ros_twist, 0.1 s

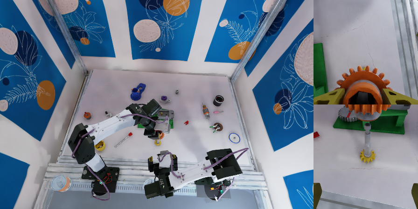R 72 -19 113, 86 17 -48, 18 -98 -2, 93. L 190 0 166, -6 -48 -87, -99 13 0, 35. Camera -165 18 991, 55 0 -84, 4 -100 3

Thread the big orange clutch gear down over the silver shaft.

right_twist: {linear: {x: 0.000, y: 0.000, z: 0.000}, angular: {x: 0.00, y: 0.00, z: 0.00}}
right_gripper: {position: 0.093}
left_twist: {linear: {x: -0.001, y: -0.003, z: 0.000}, angular: {x: 0.00, y: 0.00, z: 0.00}}
left_gripper: {position: 0.022}
